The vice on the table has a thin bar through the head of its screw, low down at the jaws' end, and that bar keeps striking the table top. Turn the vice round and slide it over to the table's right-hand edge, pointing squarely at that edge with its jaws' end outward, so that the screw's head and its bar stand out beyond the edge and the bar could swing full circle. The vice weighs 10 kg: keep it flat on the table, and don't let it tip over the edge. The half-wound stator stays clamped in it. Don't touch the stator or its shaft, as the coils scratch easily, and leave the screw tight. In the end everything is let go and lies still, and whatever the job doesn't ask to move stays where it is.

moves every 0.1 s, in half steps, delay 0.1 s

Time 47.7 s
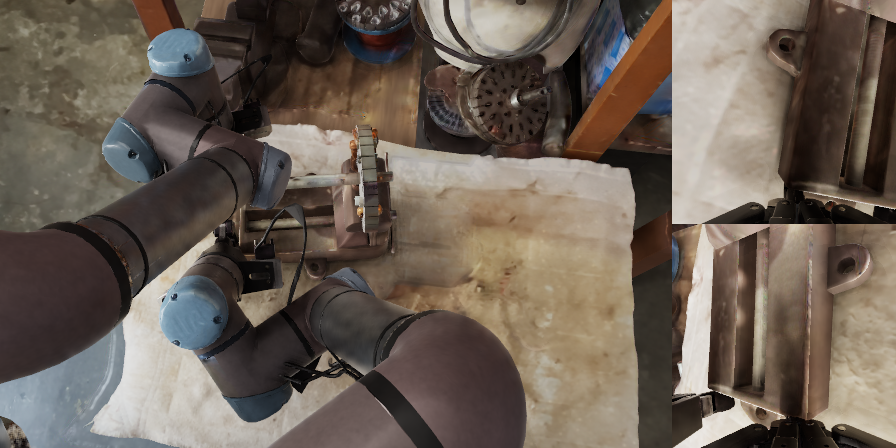C567 R457752347501582557508557418000 L455752366510597480525478406000

R551496510 L551498510
R547496509 L549498509
R549498509500504500500 L549498509500504500499
R549498509 L549498509
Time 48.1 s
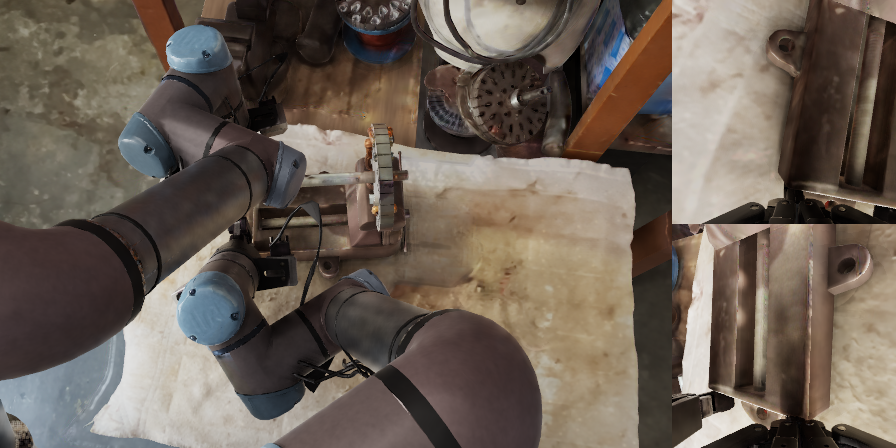C567 R462752348501582557507557418000 L461752367510597480523478405000

R551498510 L551498510
R551498510500504500500 L551498510
R549498509 L549498509
R549496509 L549500509500502498499
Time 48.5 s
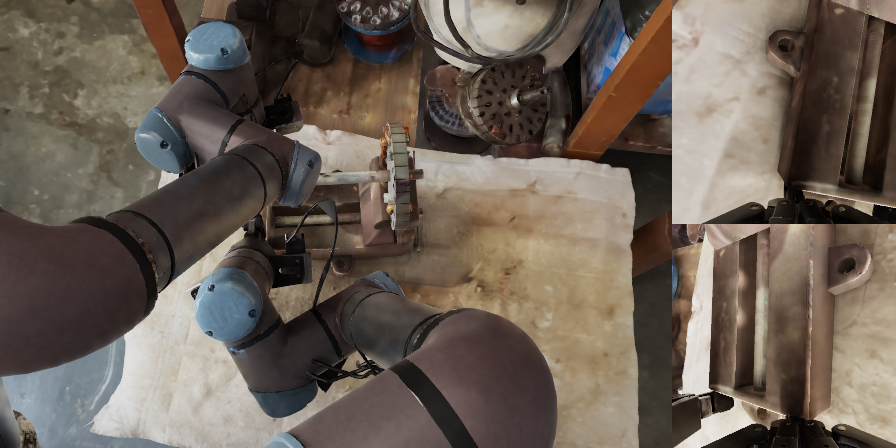C567 R467752349502582557506557418000 L466752369509597480522478405000

R549496509502504498500 L549500509
R551496508 L551500508500504498499
R551496508 L553498508
R548498507500504500500 L549498509
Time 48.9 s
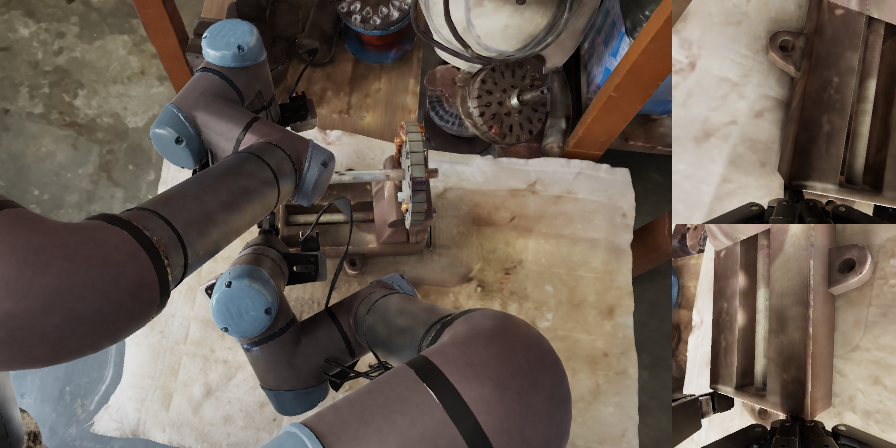C567 R473751350503582557505557418000 L471752369510597479521478405000

R548498507 L551498508
R548498507 L551498508500504500499
R551498508500504500500 L551498508
R551496508 L553498508
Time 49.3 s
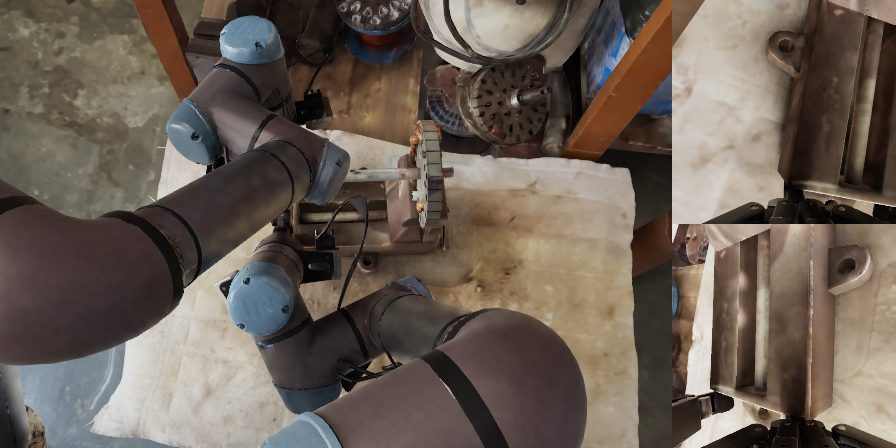C567 R478751350503582557504557418000 L477752370509597479520478405000

R548496507 L548498507
R548496507500504498500 L550498506500504500499
R548496507 L550498506
R550496506 L550498506
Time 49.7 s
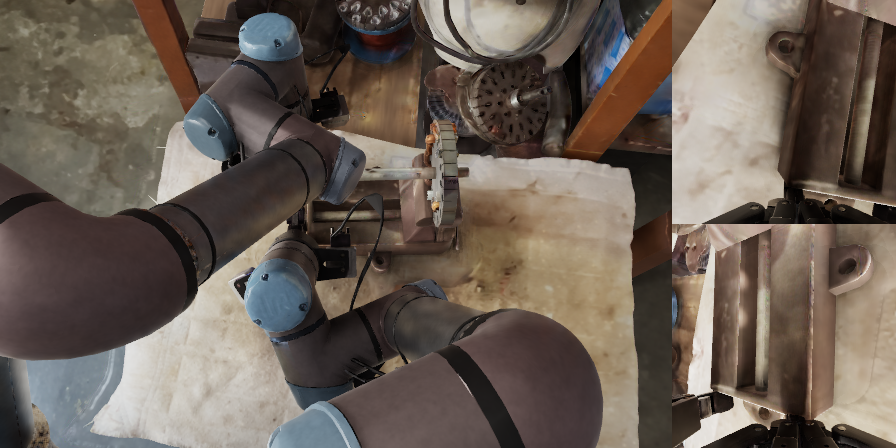C567 R483751351504582557503557418000 L483751371509597479519478404000

R550498506500504500500 L553498508
R548498507 L548500507
R548498507 L550500506500504498499
R548498505502504500500 L550500506
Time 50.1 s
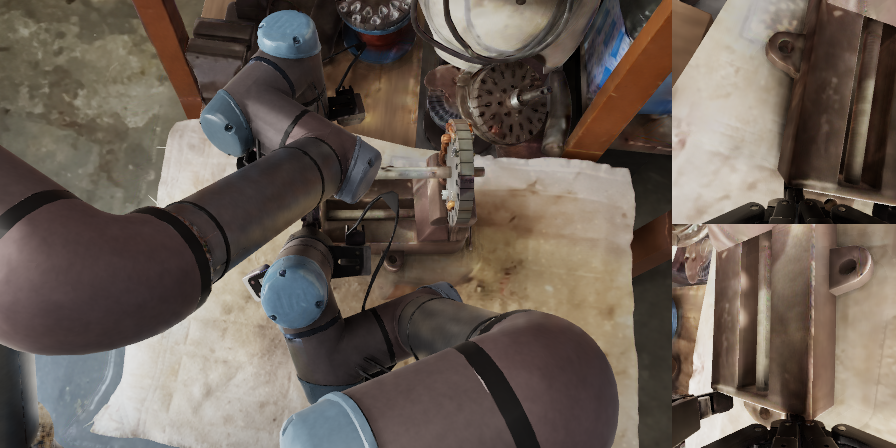C567 R489751352505582557502557418000 L488751372509597479518478404000

R550496506 L552498506
R552496506 L552498506
R548496505500504500500 L550498506
R548496505 L550498506500504500499
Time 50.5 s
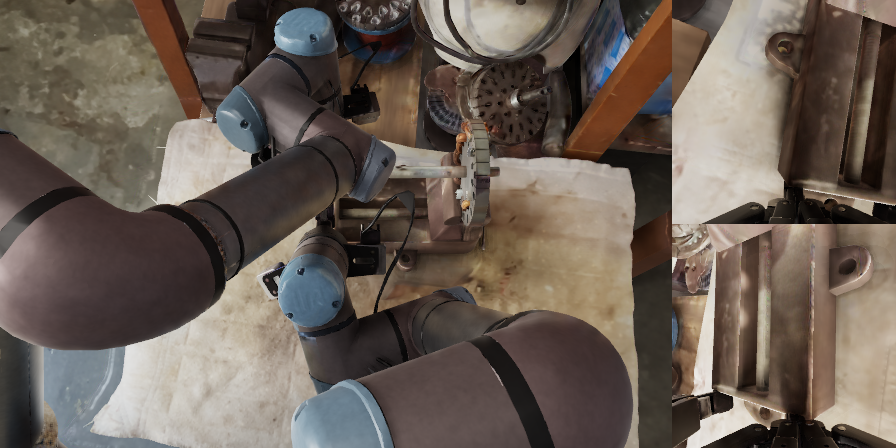C567 R495751353505582557501557418000 L494751373509597479517478404000

R548496505 L550498505
R550496505500504500500 L552498506
R552498504 L554498506
R548498505 L550500505
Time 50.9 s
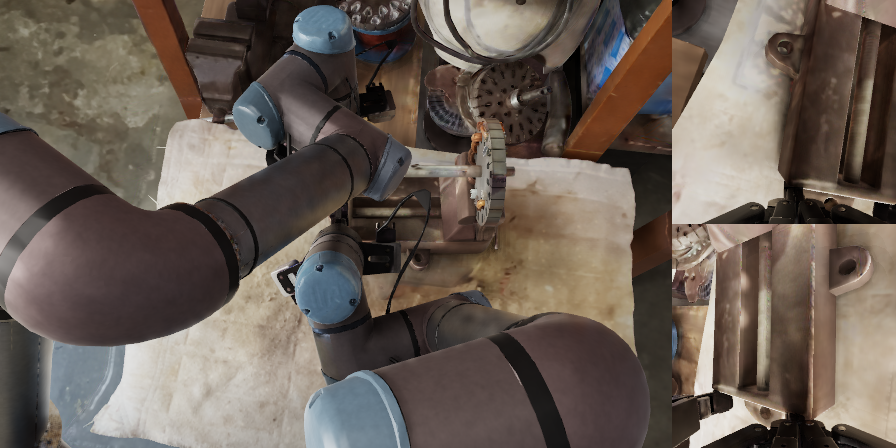C567 R499751353506582557500557418000 L499751373508597479516478404000

R548498505500504498500 L550500505500504500499
R548498505 L550500505
R550496505 L552498504
R552496504502504500500 L554498504
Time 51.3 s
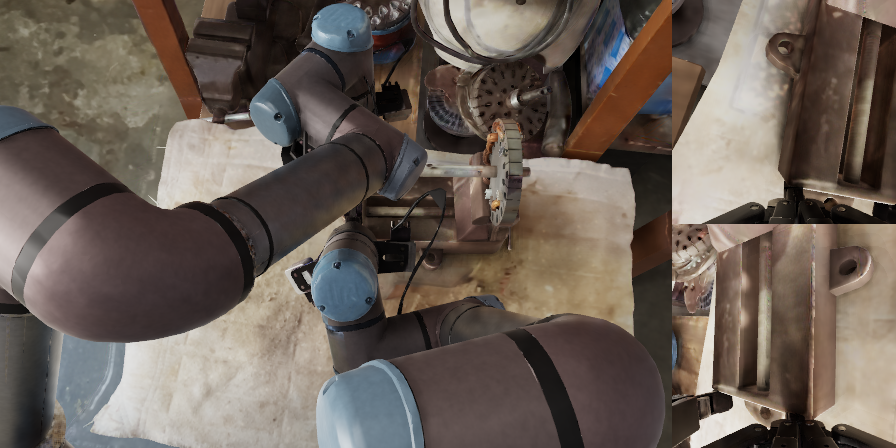C567 R505751354507582557499557418000 L505751374508597479515478404000

R548496505 L550498505
R550496505 L550498505500504498499
R549498503500504500500 L550500505
R549496503 L552498504
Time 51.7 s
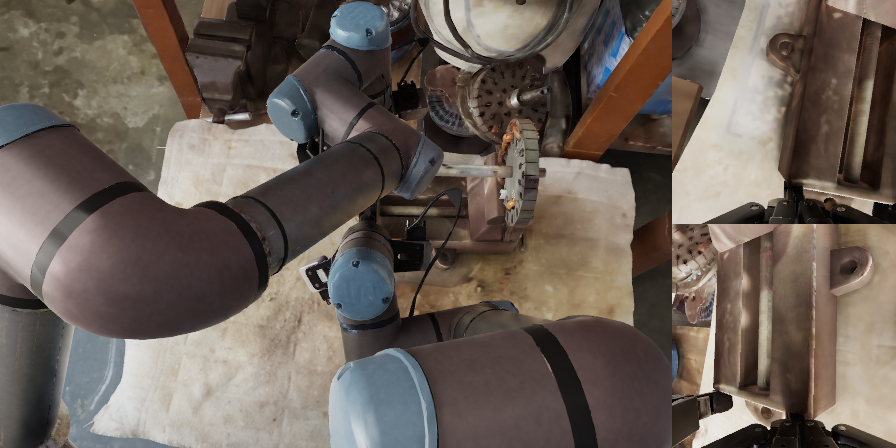C567 R510750354507582557498557418000 L510750374508597479514478403000

R551498502 L552498504
R547496503 L549500503
R547498503500504500500 L549500503500502500499
R545498503 L547500503
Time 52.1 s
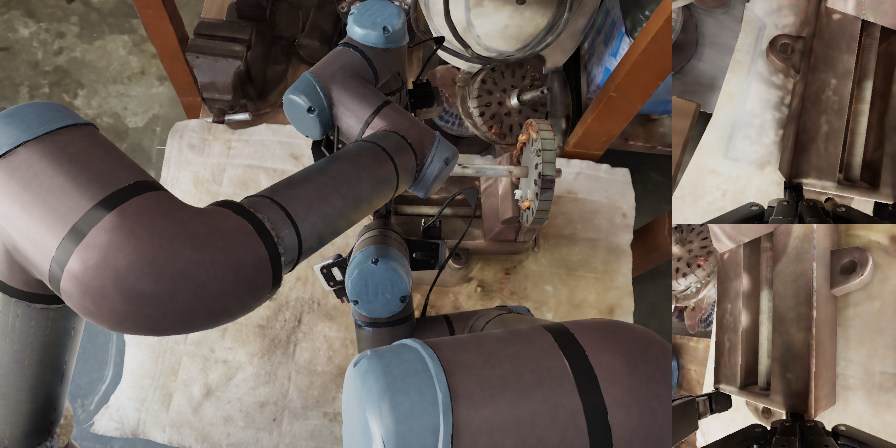C567 R515750355508582557498557418000 L516750375508597478513478403000

R545496503 L545500503500504500499
R543496502 L543498502
R539496503502504498500 L541498502
R537496501 L537498501
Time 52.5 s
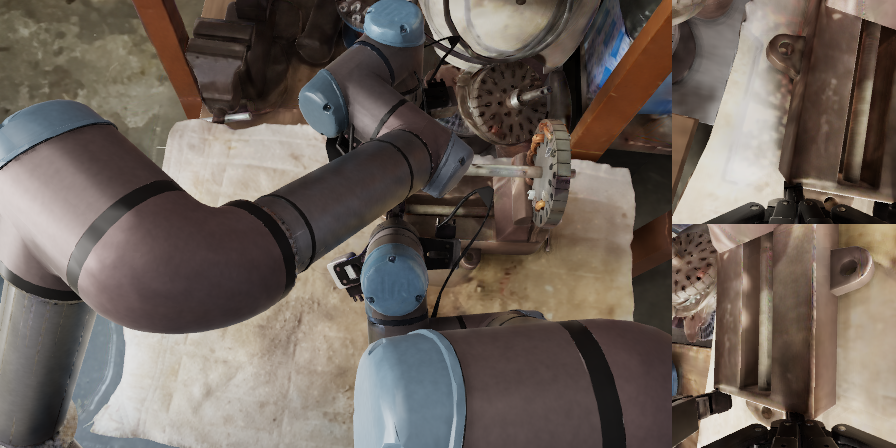C567 R520750355508582556497557418000 L521750375507597478512478403000

R531496502 L533500502
R529498501 L531500500
R527498501 L527500501
R525498501 L527500501502502500499
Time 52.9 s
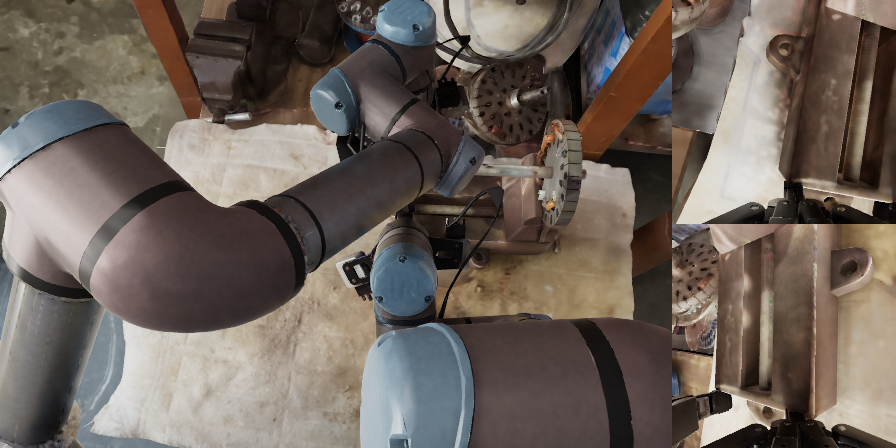C567 R524750355509582557496557418000 L524750375507597478511478403000

R525498501 L525500501
R523498502 L523500502
R520498500 L520500500
R520498500500502500500 L520500500
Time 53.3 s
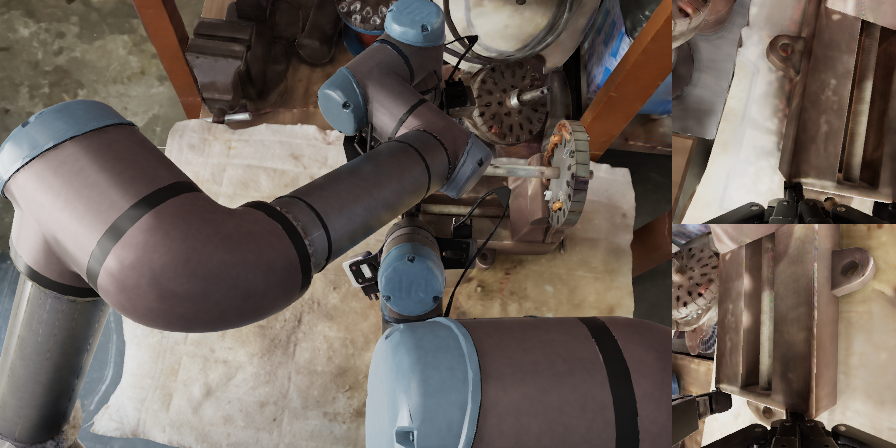C567 R526750355509582557496557418000 L527750376507597479511478403000

R518498500 L518500500
R516498501 L516500501
R516498501 L516500501
R514498499 L515500501500502498499
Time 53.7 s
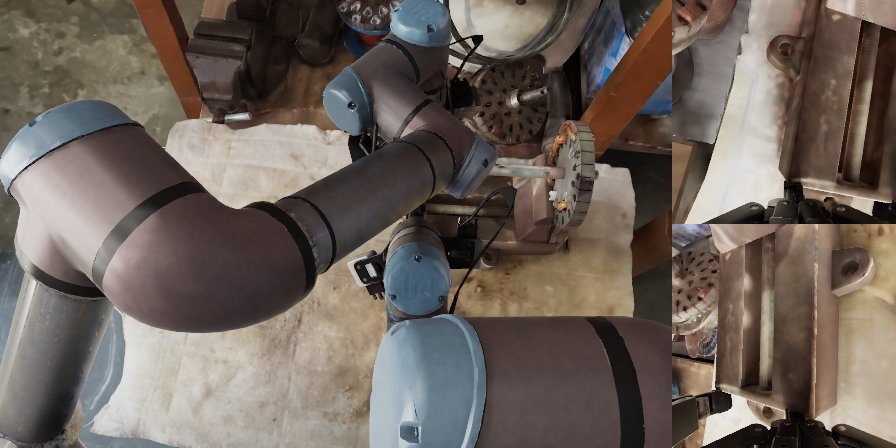C567 R527750355510582557496557418000 L529750376507598479510478403000

R514498499 L514502499
R514498499 L512502500
R514498499 L512502500
R514498499 L512500500
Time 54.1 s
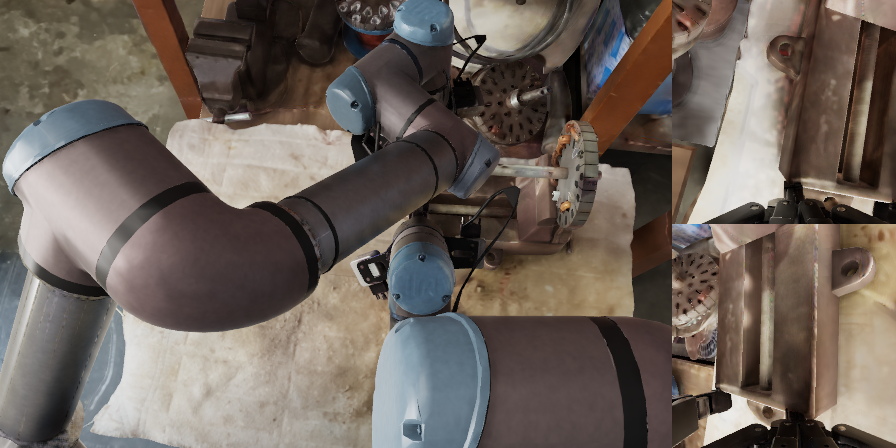C567 R529750355509582557496557418000 L530750376507597479510478403000

R514498499 L512500500
R512498500 L512500500
R512498500 L512500500
R512498500500502500500 L512500500
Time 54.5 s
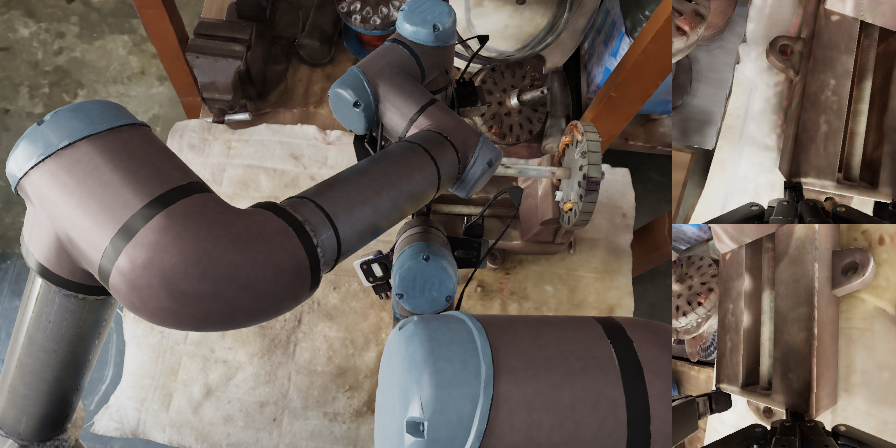C567 R530750355509582557496557418000 L531750376507597479510478403000

R512498500 L512502500
R510498500 L510502500
R510498500 L508502500
R508498500 L506502501
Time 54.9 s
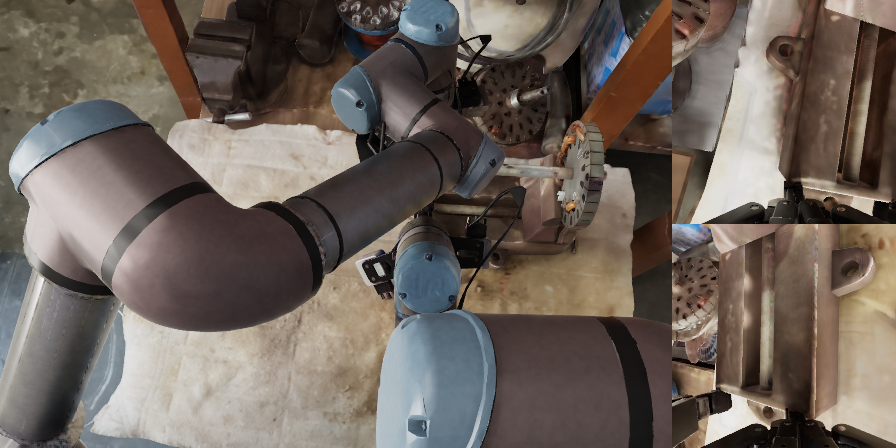C567 R530750355510582557495557418000 L532750376507597479509478403000

R506498501 L506500501
R506498499 L504500499
R506498499 L504500499
R506498499 L504500499
R504498499 L504500499
R504498499 L504500499
R504498499 L504500499
R504498499 L504500499
R504498499 L504500499
R504498499 L504500499
R506498499 L506500501
R508498500 L506500501
R510498500 L510500500
R512496500 L512500500
R514496499 L514498499
R516496499 L516498499
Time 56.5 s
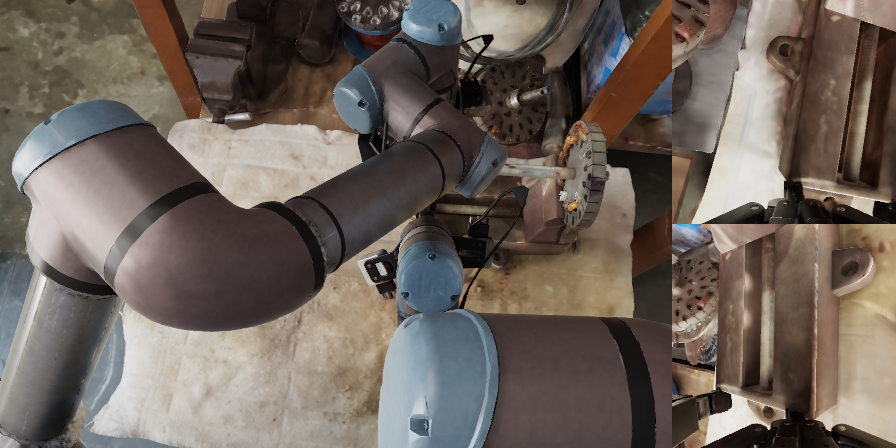C567 R531750355510582556495557418000 L533749376507597479509478403000

R520496498 L518498499
R522496498 L520498498
R524496497 L522498498
R526496497 L524500497
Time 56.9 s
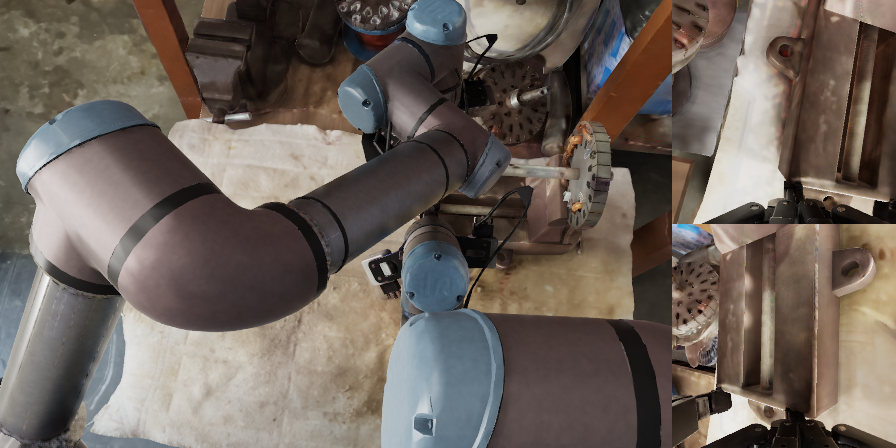C567 R533749355509582556495557418000 L534749376507597479509478403000

R526496499 L526500499
R529496501 L529500501
R531498502500504498500 L531500502500502500499
R533498502 L533500502
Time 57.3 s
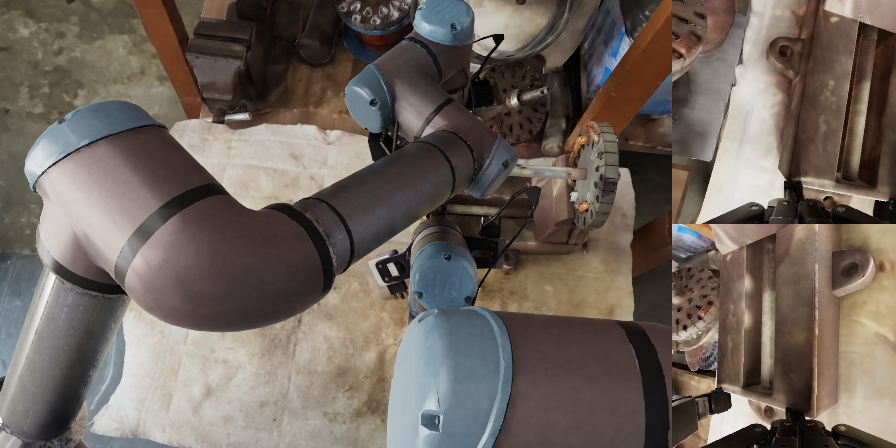C567 R535749355510582556495557418000 L536749376507597479509478403000

R535498503 L537500503500504500499
R537498503 L539500503
R542498504500504500500 L544500504
R545498503 L547500503500504500499
